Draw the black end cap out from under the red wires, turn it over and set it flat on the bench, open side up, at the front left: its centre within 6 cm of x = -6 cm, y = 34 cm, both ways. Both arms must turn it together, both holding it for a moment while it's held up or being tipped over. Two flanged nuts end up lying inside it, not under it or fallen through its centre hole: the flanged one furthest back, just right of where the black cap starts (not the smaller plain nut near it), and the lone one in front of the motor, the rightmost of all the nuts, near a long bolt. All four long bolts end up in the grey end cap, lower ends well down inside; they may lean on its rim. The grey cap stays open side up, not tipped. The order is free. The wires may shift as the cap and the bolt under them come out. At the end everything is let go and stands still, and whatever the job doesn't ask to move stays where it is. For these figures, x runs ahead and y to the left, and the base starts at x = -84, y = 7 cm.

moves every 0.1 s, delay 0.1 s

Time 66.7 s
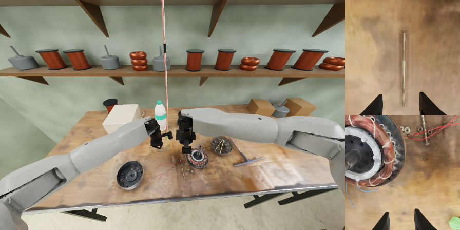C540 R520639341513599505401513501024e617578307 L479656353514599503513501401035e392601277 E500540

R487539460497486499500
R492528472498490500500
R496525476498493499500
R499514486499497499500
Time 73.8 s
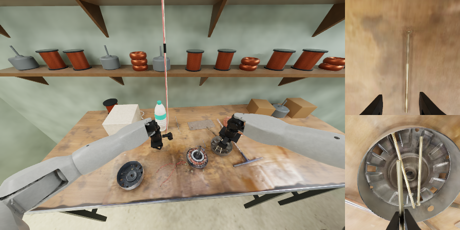C540 R589646355513598514428500569005e658575272 L479659354514599504514502401035e393603276 E500540

R504518500 L504518497
R503516501 L501509501
R502515501 L501505501
R502515500 L500503502
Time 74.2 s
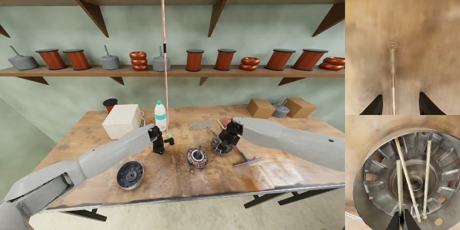C540 R590653355514598514428500569005e657578272 L481670351514599502513500401035e396608275 E500540

R502514500 L500503502
R503513501e497510498 L501503501e505507497
R502508500499500500514e498508499 L500502501500500500466e504506497
R501506498499501500512 L501502498499501500466
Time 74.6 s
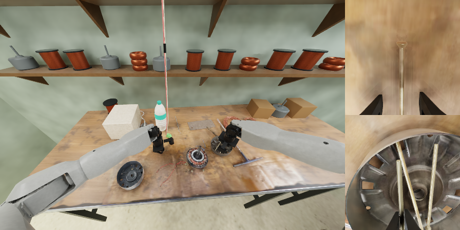C540 R591658356514598514428500569006e657580272 L480670353513599504514502401028e396609275 E500540

R500502498499500499510 L501502497499501500479
L501500499499500500495
L501500499499500500495
L500500499499500500495
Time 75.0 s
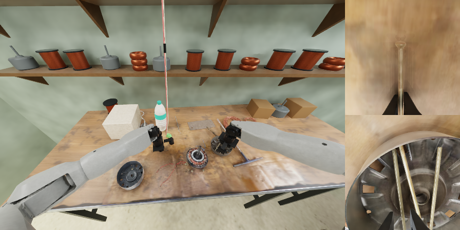C540 R591659355514598513428501569016e657581271 L480670353513599503513502401006e397609274 E500540

R498482499 L500481499
R495464497 L499462498
R490457494501508507500 L503439498501504500495
R485457492501517513500 L505421505504507500495
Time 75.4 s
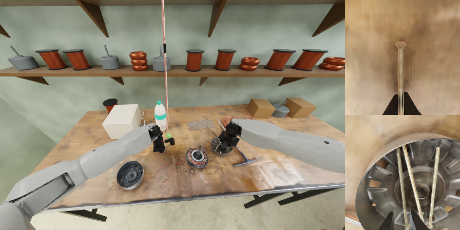C540 R589653354513598511429502570016e657580271 L482665349514599499511497401006e396607276 E500540

R490478485499523516506 L508430505505510501495
R490494482498525518506 L511447502505512501495
R488503476497526519505 L515456497503515501495
R486505472496526519500 L518458492502516501495
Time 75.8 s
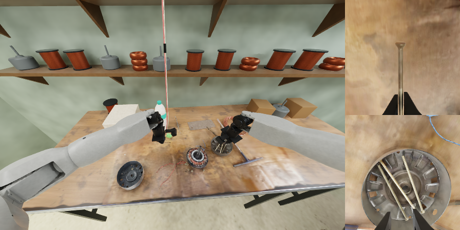C540 R583643350492599511457487589021e661578266 L485642349513599501498501400006e393595282 E500540

R484503470497526519500 L525451495504519500495
R483502470497526519500 L530446498505521500495
R482504467497526519500 L538453499504524501495e520463532
R482505465496525519500 L546462498504526501495e526461536
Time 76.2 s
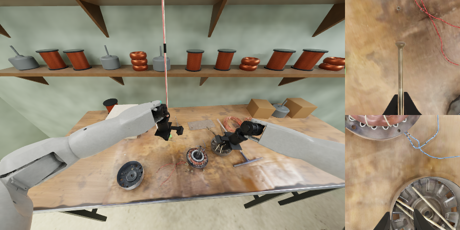C540 R575643341469594516497482598022e666579254 L494627346511599498472502404006e397587290 E500540

R481506464496526519500 L555467499504529501495e536463539
R480507464496527519500e510503462 L562465503505532501495e545465540
R480511464496528520500e509502462 L568470505505532500495
R478513463496532524500e509500462 L568478504504531500495
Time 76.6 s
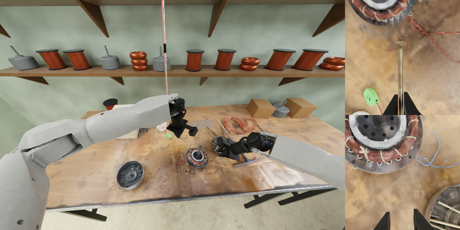C540 R568644332454585526530487595022e670580243 L513619345509600497438503422006e409577302 E500540

R477519460495536527500e508499462 L567489504503530501495e558474531
R478522460494538528500e507500464 L568497503503531502495e561472528
R486519467494532522500e505500471 L546494504503520501495e541472519
R488522470494532521500e503503475 L551491508504522499495e545477516
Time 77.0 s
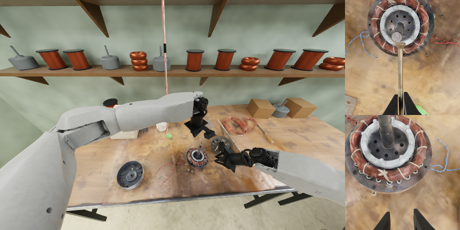C540 R562647326445575537553497585022e672581236 L532619345505600495415502448006e427571312 E500540

R489525473494532522500e501508479 L556498508503527500495
R490525476495526519500e499510484 L561511513504531501495
R492522480496520515500 L568520508503534501495e570498509
R493517488497509507500 L567530508503537502495e571505505
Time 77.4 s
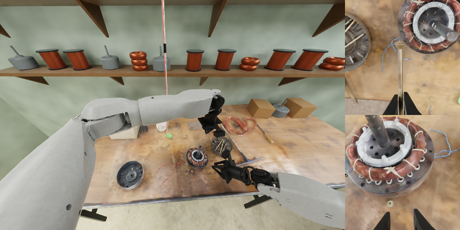C540 R559654318445562556579518558022e672583229 L553620350504600499402504483006e447566318 E500540

R491510498 L564537512503538502495e571513500
R493505506 L555544516503535501495e565523495
R494507506 L549551515502533501495e560532490
R496506505 L535548510501525502495e546532488
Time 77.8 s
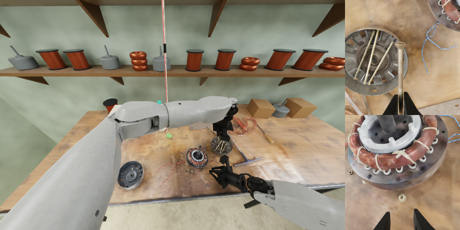C540 R555659316444561557581523554022e671588229 L573633356502600502404502528006e469571319 E500540

R496505504 L524538505500517501495
R497502502 L514516500499509500495
L503500503
L499493505
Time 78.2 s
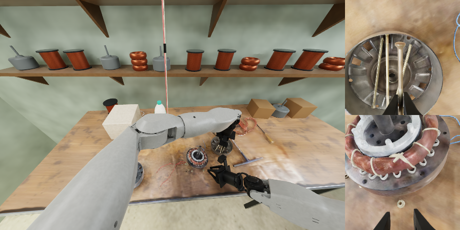C540 R554661317444560557581523554022e669591230 L582648356501600501413500549006e481580315 E500540

L499493505
L499495503
L500495503
L500495502
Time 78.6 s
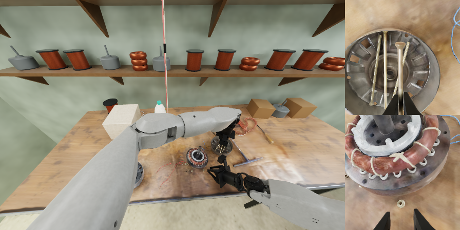C540 R554661317444560557581523554022e669591230 L581647357501600501412500548006e482580315 E500540

L500496501
L500498501
R500498500
R500498500
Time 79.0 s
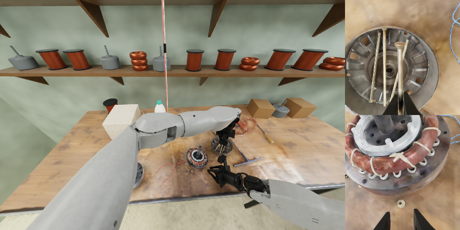C540 R554661317444560557581523554022e669592230 L581646357501600501412500548006e482580315 E500540

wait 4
R500498500
hold
hold
R494506501499503498500 L502505500
R488513503497507497500 L504512501
R483515503497505499500 L505517501
R484513503 L507520497e509519492
R493511503 L507519495e508519492
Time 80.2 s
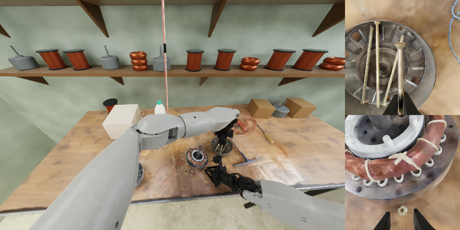C540 R550665319450563559585522549022e666598232 L581650360500600503412499547006e483582314 E500540

R499508503 L506519495
R498506501 L503517498
R497505500 L503513500
R497505500 L504512500
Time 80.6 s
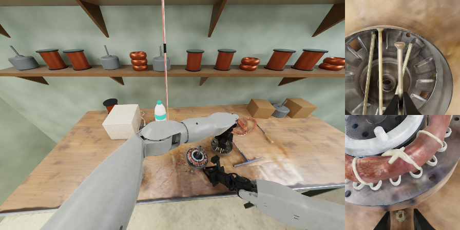C540 R549668320451563560585521548022e664601233 L583657359500600502412500547006e486587312 E500540

R498504499 L504512499
R499502499500501501477 L503508498500500500514
R499501499500500501477 L502504497500500500512
R499501498499500500490 L501500499500500500510
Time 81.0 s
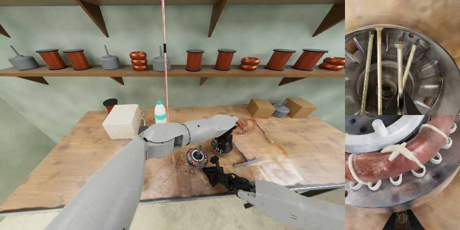C540 R549669320450563560585522548005e664602233 L584661359500600502412499547011e488589311 E500540

hold
L501498499
L501498499
R507488493 L499480498
